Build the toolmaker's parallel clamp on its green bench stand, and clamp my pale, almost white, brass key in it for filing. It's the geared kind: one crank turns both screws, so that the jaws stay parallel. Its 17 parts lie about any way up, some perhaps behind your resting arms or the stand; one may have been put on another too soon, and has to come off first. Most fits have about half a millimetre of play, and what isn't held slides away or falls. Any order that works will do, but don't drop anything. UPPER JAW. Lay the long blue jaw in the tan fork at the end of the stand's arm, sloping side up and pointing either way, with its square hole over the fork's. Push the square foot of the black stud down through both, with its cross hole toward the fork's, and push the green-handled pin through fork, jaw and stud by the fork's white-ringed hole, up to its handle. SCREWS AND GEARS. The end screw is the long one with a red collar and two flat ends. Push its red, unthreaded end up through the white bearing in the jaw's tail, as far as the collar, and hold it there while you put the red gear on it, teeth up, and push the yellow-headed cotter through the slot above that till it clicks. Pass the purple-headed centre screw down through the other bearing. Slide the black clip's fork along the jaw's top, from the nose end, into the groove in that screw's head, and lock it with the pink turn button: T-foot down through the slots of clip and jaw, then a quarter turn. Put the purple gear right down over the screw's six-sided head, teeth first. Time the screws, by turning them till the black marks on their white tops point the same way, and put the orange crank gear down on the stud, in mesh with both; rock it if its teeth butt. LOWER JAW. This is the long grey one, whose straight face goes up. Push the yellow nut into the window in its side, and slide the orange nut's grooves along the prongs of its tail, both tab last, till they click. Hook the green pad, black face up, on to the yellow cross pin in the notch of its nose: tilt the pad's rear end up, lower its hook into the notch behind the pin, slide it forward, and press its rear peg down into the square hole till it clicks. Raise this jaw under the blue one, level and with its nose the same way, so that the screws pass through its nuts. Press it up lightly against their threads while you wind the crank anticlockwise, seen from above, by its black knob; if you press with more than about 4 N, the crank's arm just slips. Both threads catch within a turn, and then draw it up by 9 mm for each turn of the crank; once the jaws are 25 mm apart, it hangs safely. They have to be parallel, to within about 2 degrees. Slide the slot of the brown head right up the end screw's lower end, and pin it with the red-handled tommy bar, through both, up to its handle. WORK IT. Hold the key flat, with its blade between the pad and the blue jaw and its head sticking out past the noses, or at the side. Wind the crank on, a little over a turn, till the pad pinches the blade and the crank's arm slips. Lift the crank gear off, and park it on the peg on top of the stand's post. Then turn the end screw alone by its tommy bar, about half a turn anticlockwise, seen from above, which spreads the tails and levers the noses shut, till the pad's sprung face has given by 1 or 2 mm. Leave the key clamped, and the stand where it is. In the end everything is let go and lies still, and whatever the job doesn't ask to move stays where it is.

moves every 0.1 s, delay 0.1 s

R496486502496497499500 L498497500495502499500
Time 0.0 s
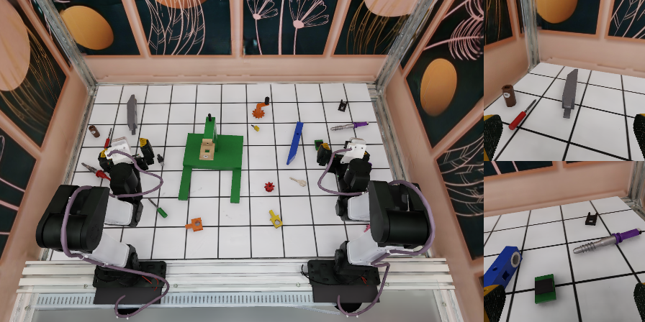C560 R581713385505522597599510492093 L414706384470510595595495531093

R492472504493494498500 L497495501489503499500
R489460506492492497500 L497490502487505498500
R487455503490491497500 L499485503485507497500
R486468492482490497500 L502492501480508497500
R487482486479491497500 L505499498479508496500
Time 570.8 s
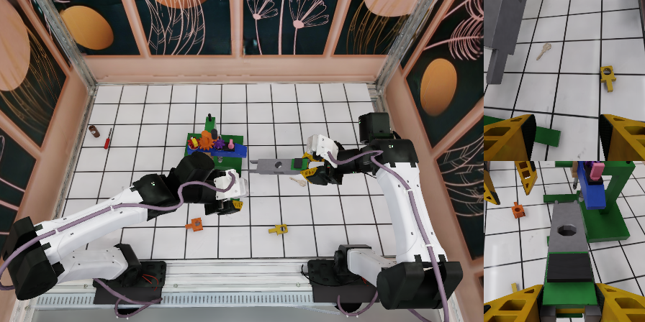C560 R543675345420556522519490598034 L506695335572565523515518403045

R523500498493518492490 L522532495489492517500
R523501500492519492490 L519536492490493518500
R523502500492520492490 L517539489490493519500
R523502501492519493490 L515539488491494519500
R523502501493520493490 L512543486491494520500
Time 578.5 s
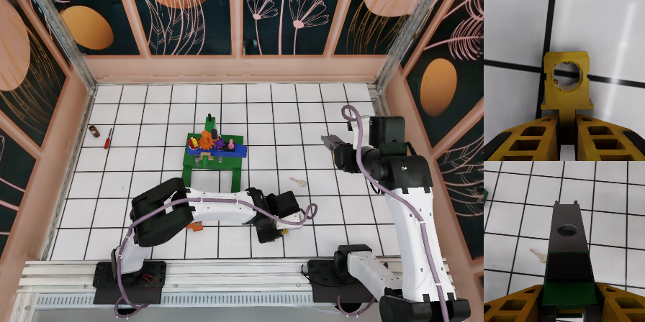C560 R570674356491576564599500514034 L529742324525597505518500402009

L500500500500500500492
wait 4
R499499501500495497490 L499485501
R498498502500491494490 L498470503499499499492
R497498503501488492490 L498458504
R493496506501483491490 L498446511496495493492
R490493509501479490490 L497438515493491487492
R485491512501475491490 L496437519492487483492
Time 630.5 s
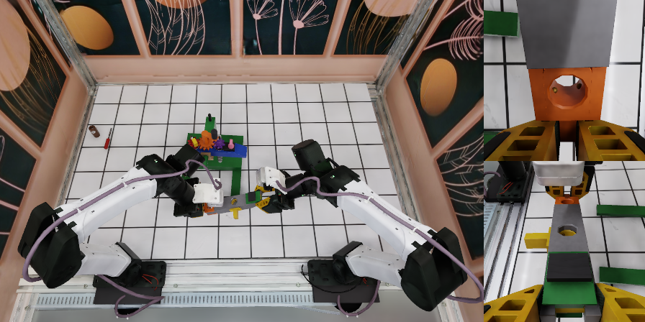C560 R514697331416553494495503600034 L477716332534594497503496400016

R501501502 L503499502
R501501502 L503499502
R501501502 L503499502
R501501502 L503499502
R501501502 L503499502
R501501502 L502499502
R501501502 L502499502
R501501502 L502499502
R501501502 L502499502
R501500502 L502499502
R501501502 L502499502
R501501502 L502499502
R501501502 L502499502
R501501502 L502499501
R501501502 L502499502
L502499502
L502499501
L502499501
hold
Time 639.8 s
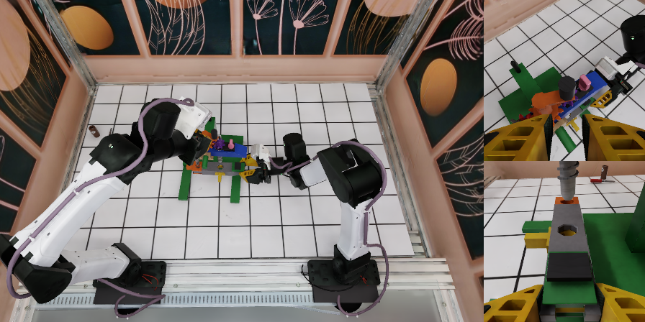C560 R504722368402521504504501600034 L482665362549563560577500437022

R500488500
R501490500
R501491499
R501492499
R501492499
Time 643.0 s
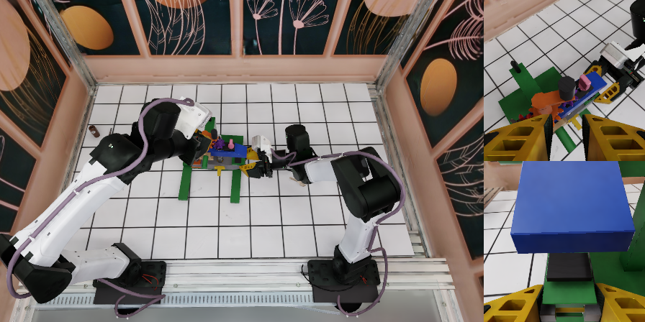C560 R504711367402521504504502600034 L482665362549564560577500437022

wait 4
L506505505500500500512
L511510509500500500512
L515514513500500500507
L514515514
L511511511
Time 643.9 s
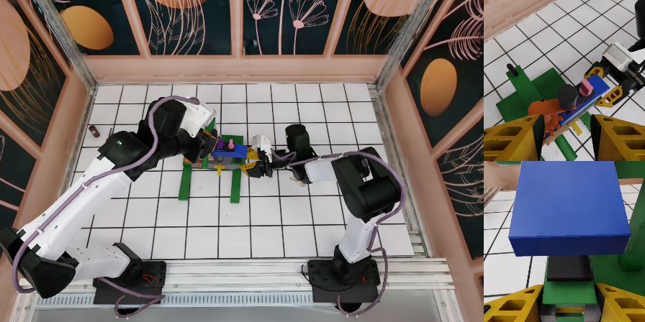C560 R504711368402521504505502600034 L484668365548564559577500437034

L510507509
L509506507
L507505505
L507507504
L507506504
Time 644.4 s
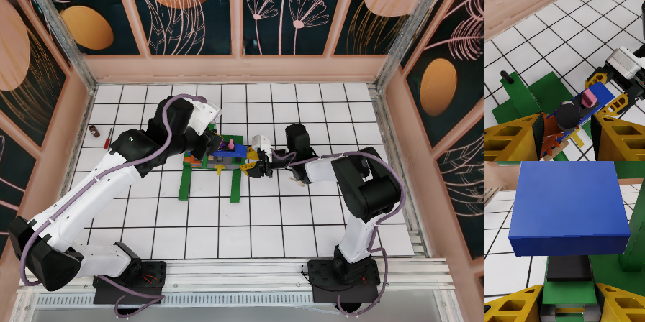C560 R504711368402521504505502600034 L487671369549564560577500437034

L507507505
L507507504
L506507503
L504505501
L503504500
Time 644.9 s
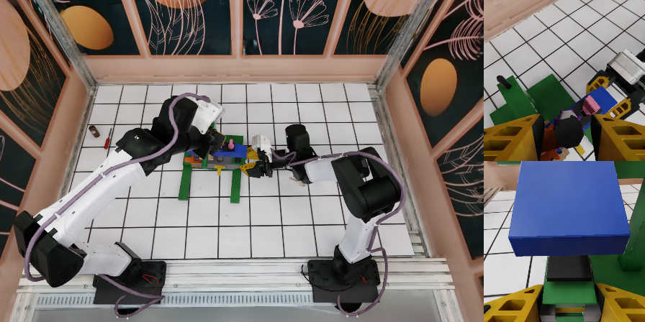C560 R504711368402521504505502600034 L489673371549564560577500437034

L503503499
L503504499
L503504499
L502504499
L501502499
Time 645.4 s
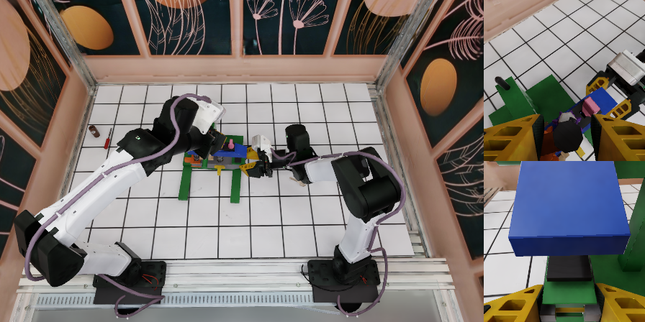C560 R504711368402521504505502600034 L489674371549563560577500436034

hold
hold
hold
L500500500500499500466
L500500500500500500466
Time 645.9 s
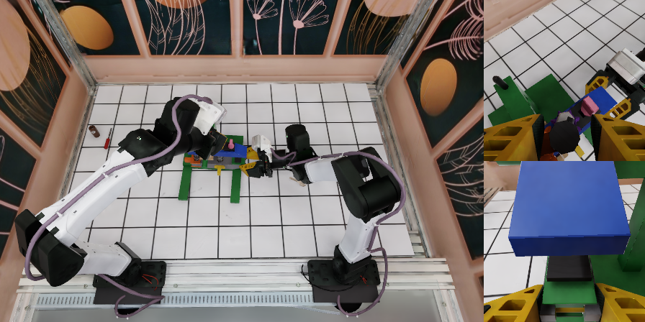C560 R504711368402521504505502600034 L489674371549564560577501437025

L500500500499500500485
L500500499499500500485
L500500499499500500485
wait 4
R500501500
R500501500
R500500500
R499499500
R500499500
R501498501
R500497500500499501490
R498496500
R497495498
R497495497
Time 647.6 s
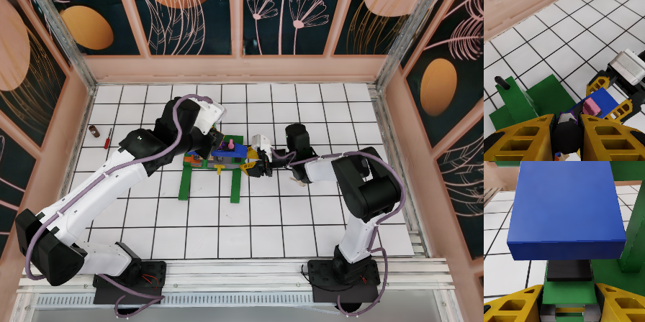C560 R504710368402521504505501600034 L489674371548564560578501437016

R500496498
R501495499
R501496499
R500497499
R500497498
R500497498
R500497498
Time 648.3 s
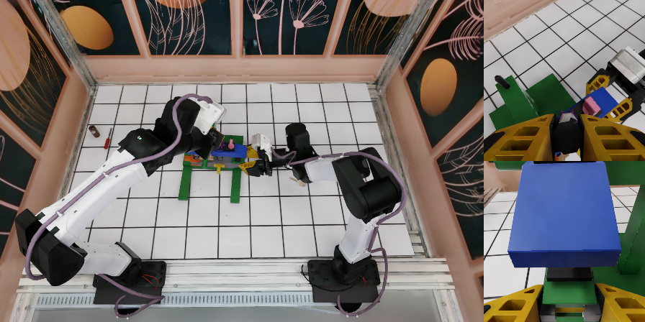C560 R504710368402521505505501600034 L489674371548564560578501437016

R500497498
R499497498
R499498498
R500498499
R500502498
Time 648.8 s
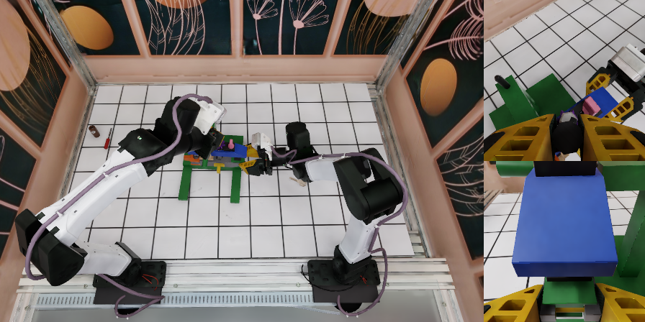C560 R504708368402520504504501600034 L489674371548564560578501437016

R500503498
R500503499
R501503499
R501503499
R500503499
R500503499
R500503499
R500503499
R500503499
R500503499
R501503499
R501503499
R500503499
R500503499
R500503499
R501501499
R500500499
R499499498
R498498497
R499497497
R499495498
R499494498
R499493497
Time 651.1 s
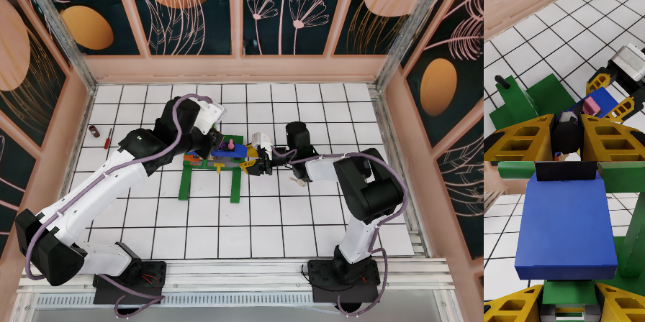C560 R504708368402520504504501600034 L489674371548564560578501437016

R499493498
R499493498
R499493497
R499493497
R499493498
R499494498
R499495499
R498496500
R498496500
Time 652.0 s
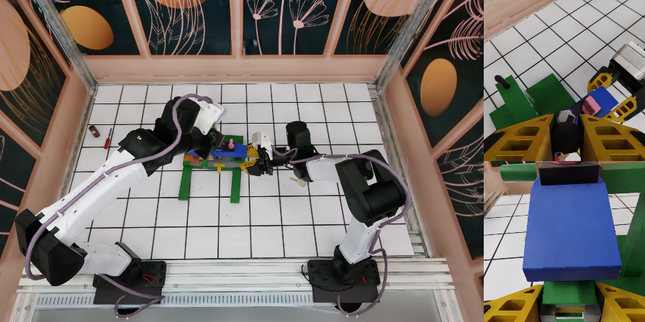C560 R504707367402521504504503600034 L489674371548564560578501437016

R498496500
R498496500
R500500500500500500490
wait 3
L502500509
R500499500 L504500518
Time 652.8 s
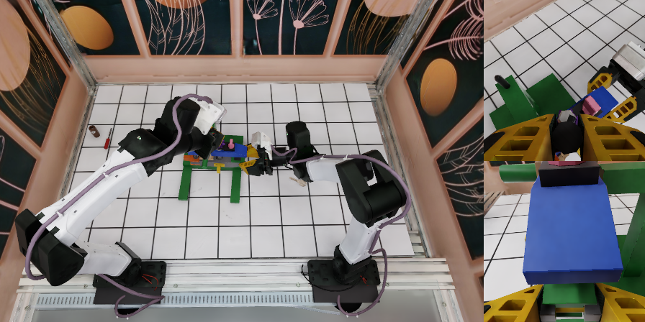C560 R504707367402521504505503600034 L489674371548564560578501437016

L501500526
L498500529
R500499500 L490500528
L485500527
L478500523
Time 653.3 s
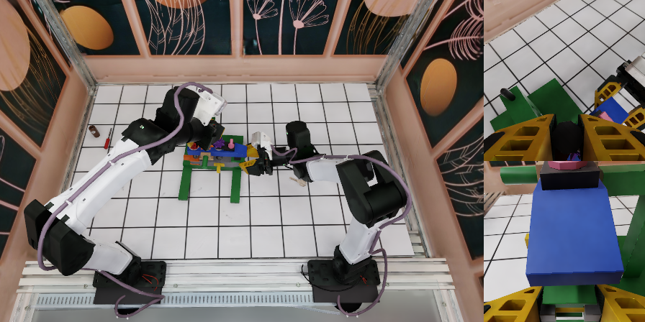C560 R504707367402521504505503600034 L489674377550565558577498436016

R500499500 L473500520503498502490
L469501513503498503490
L465501506503497503490
R500498500 L466501495502498503490
L469501486502498503490
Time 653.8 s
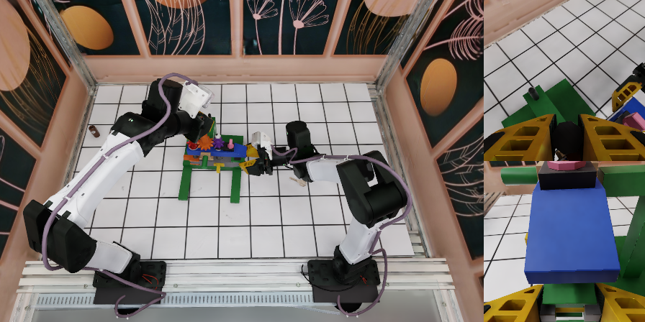C560 R504706367402521504505503600034 L481674382550564558577497436016

L477501478502500503490
R500498501 L485501473
L493501471
L498501471
R500499500 L506501474
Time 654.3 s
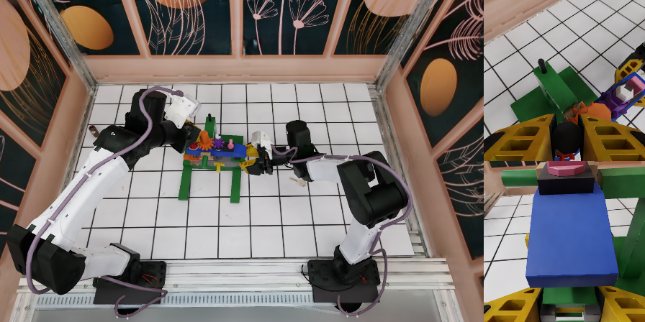C560 R504706367402521504505503600034 L475674373549564559577500436016

R500499500 L511501479
L514501486501496500490
R500499500 L514501493501494500490
L515501498500493500490
L520501501499495499490
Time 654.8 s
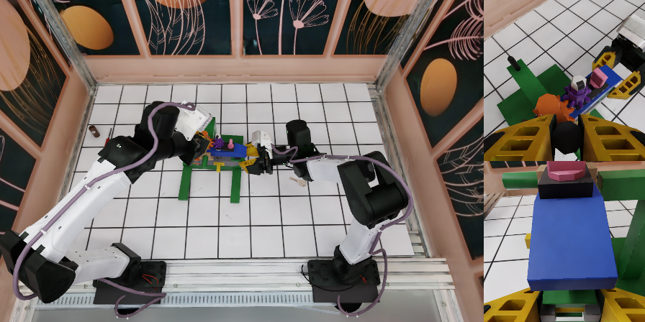C560 R504705367402521504505503600034 L481674366549564559575503434016

R500499500 L524500508499497498490
R500499500 L523499514498497498490
R500499500 L518500521498496498490
L513499526499496497490
L507499521500496497490
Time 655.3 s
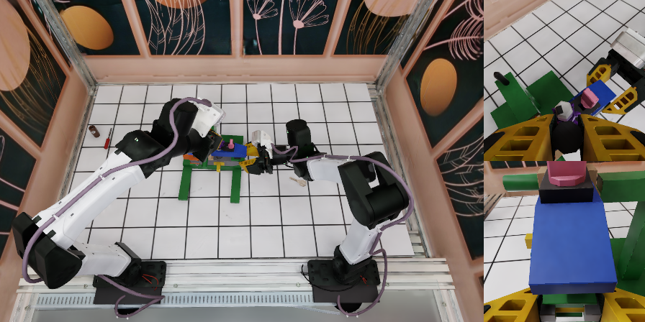C560 R504705367402521504505503600034 L489674370548565559576503435016

R500499500 L502499522500496497490
L499499523500497497490
L499499524500498497490
L499499521
L496500519
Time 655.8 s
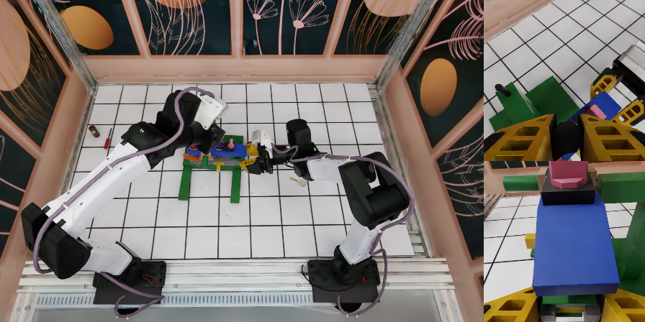C560 R504705367402521504505503600034 L490674374549565558576500435016

L495500517
L493500517
L491500518502497501490
L489500520503497501490
R500499500 L489500519503497502490
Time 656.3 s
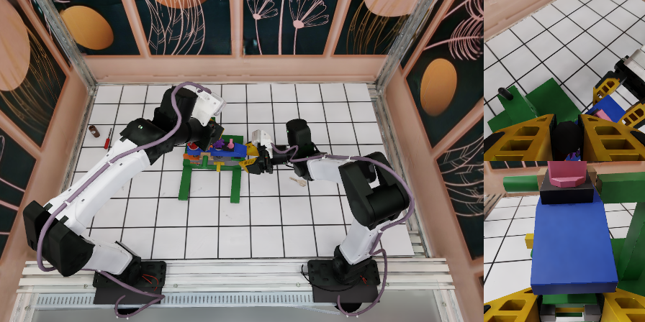C560 R504705368402521504505503600034 L489674376551565557576498435016

L490500517503497502490
L491500515503496502490
L492500514503496502490
L492500514503496502490
L492500514503496502490
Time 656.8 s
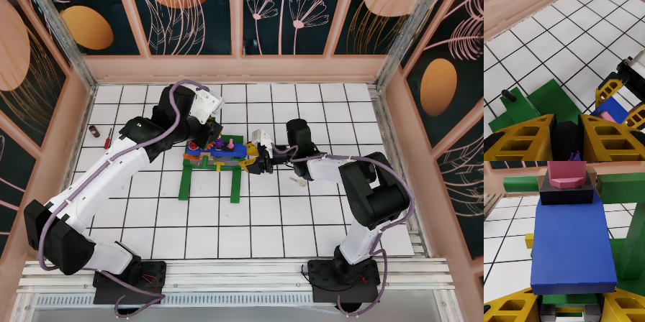C560 R504705367402521504505503600034 L489674377552564557575497434016

L492500513503496502490
L494500510502497502490
L497500506502498502490
L499500503
L499500502
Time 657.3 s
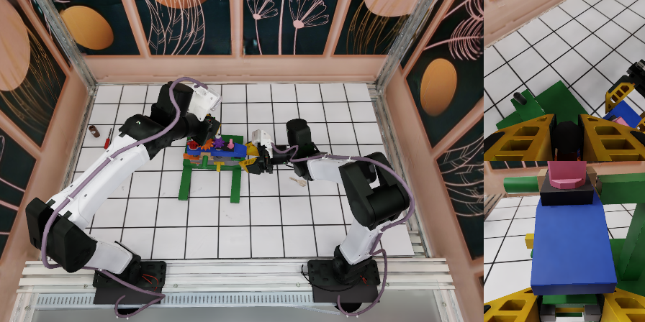C560 R504704367402521504505503600034 L487674380550564559577499436016

hold
hold
hold
hold
R500500500500500500514
R500500500500500500514
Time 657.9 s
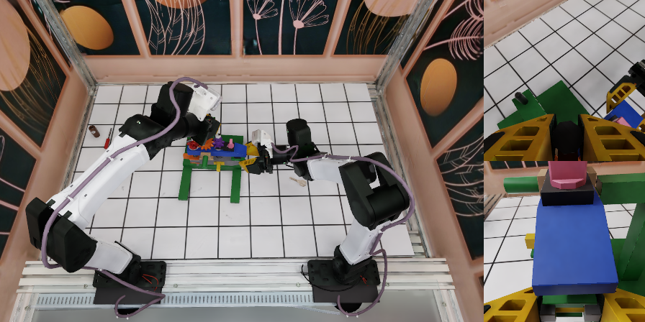C560 R504704367402521504505503600034 L487674380549564559577499436016

R500500500500500500513
R501504501
R502508502 L502500499
R502508502 L502500499
R502508502 L502500499
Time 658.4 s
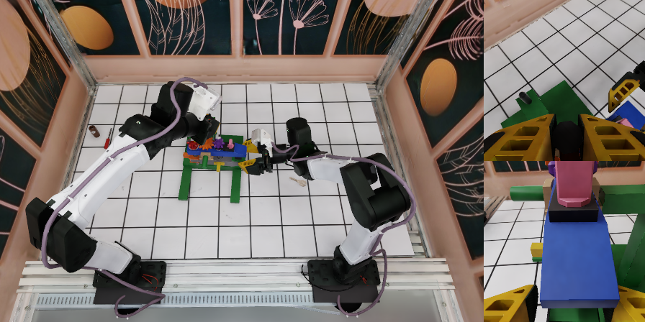C560 R503702367402520503503502600046 L486674381548564560578501437016

R502508501 L502500499
R502508502
R502507501
R502507501
R502507501
R502507501
R501507501
R501507501
R501505500
R501503500
R500502499
hold
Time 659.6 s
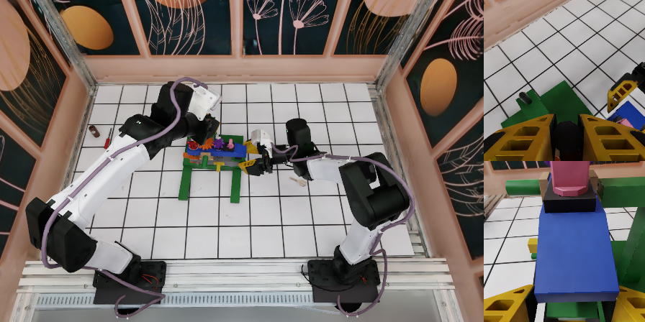C560 R503704367402521503504503600046 L486674381548564560578501437016

hold
hold
hold
L499500501
L498500501
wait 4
R507498502 L493500504
R513495503 L486500507
R516493503 L479500505
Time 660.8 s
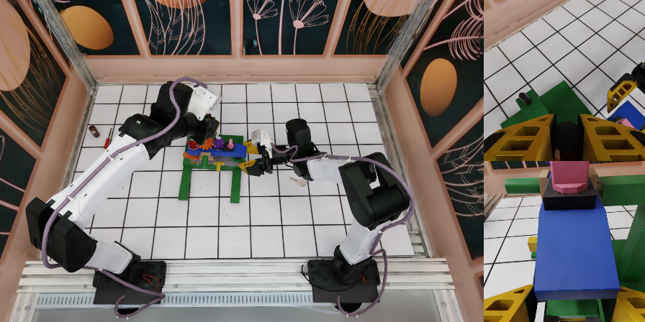C560 R504704368402521504505503600046 L486674381549564560577500437016

R517491500 L476500501
R516487496501496501500 L475500494
R516482495502495502500 L472500489501498502490
R516478496503494502500 L474500482501498503490
R516474496503494503500 L478500477
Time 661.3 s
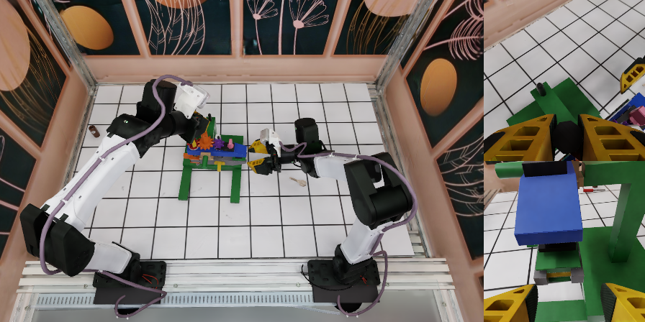C560 R511706370403524506507505600046 L479674382551563559577498436016

R514460499501493502500 L484501474
R514448502499493502500 L489501472
R513439503498493502500 L493501472
R501446493498494499500 L498502470
R487456482496494496500 L503501467497500501490
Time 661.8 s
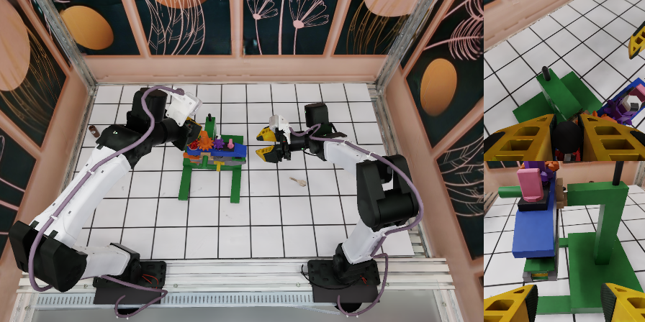C560 R517696375403525505506504600046 L475674377549562561578501437016

R478462477496496493500 L509502467497500501490
R473463480498498491500 L514503467495500499490
R476464485501500492500 L519503471494500498490
R480467489502502493500 L523503474493502497490
R484471491502503495500 L526503478493504495490
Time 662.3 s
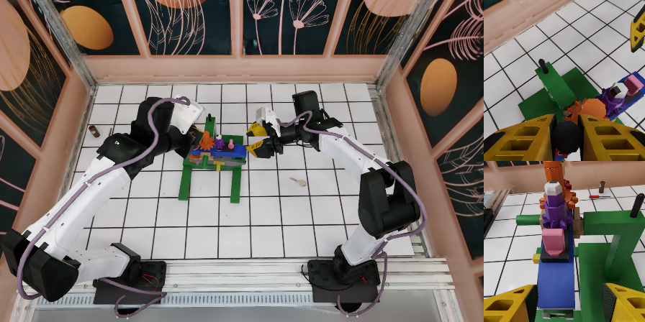C560 R508686371406533500501504600046 L476673372543562566580508441016

R490476492501503497500 L525503480493506495490
R492474493502502498500 L525503480493508495490
R492473494503502499500 L525503480493509494490
R490471493503501499500 L525503480493509494490
R490470492503500500500 L525503480493510494490
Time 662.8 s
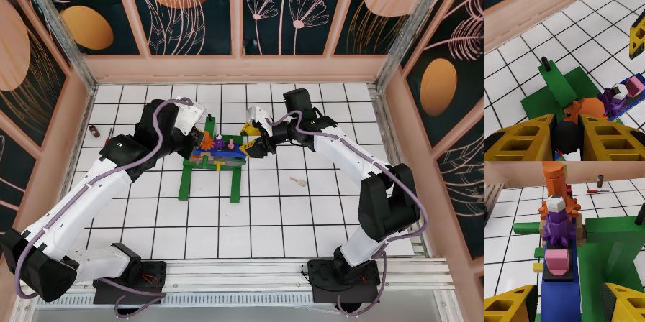C560 R504685370408539502504504600046 L476673372539562568583508445016

R491470493504500500500 L525503480493510494490
R492471493504501500500 L525503480493510494490
R492472492503501500500 L525503480493510494490
R495473492 L525503480493510494490
R497472493503500502500 L525503480493510494490
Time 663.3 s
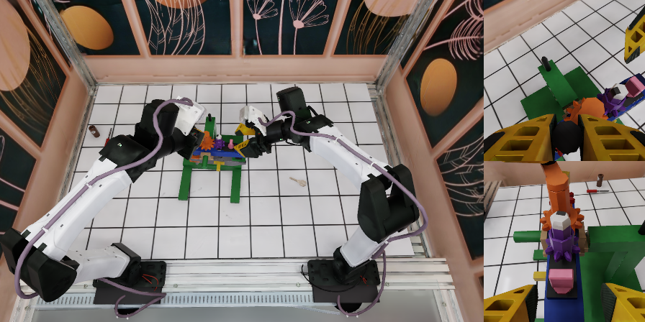C560 R500683369409542504505502600047 L476673372539562568583508445016

R499473494503500502500 L525503480493510494490
R499473494503500502500 L525503480493510494490
R499473493503499503500 L525503480493510494490
R499472493503499503500 L525503480493510494490
R498476494503499503500 L525503480493510494490
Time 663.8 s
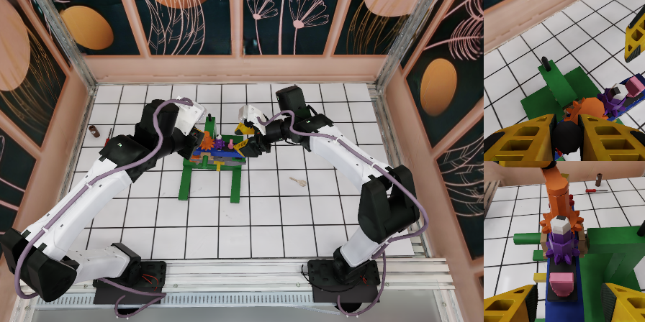C560 R500681369409542505506501600047 L476673372539562568583508445016

R498485495 L525503480493510494490
R499497497 L525503480493510494490
R500503499 L525503480493510494490
R500504499 L525503480493510494490
R500503500 L525503480493510494490
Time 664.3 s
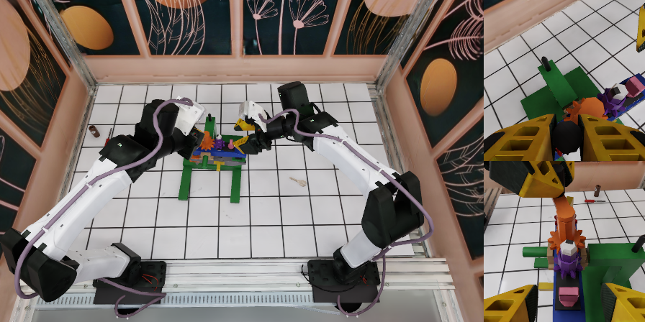C560 R500676368408540505505499600047 L476673372539562568583508445016

R499502500 L525503480493510494490
R499502500 L525503480493510494490
R499502500 L525503480493510494490
R499502500 L525503480493510494490
R499502500 L525503480493510494490
R500502500 L525503480493510494490
R499502500 L525503480493510494490
R500502500 L525503480493510494490
R500502500 L525503480493510494490
R500502500 L525503480493510494490
R500502501 L525503480493510494490
R500502501 L525503480493510494490
R500502501 L524503480493510494490
R500503501 L519503484493510494490
R500502501 L513503488493509494490
R500502501 L509503490493510495490
